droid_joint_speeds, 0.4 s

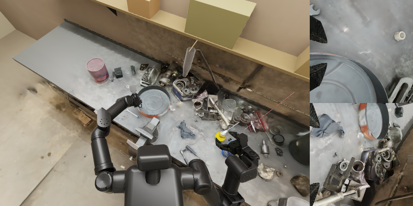R joints 22 -24 -71 -152 6 74 96, 267 -453 283, 77 26 -58, 36 -93 5, 95. L joints 90 161 71 -55 144 27 50, 660 136 61, 43 8 -90, 18 -98 0, 40. Camera -48 -15 1302, 49 -1 -87, -4 -100 -1

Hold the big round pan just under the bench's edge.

[0.00, 0.00, 0.00, 0.00, 0.00, 0.00, 0.00, 0.00, 0.04, 0.07, -0.02, 0.14, -0.02, 0.04, -0.07, 0.58]
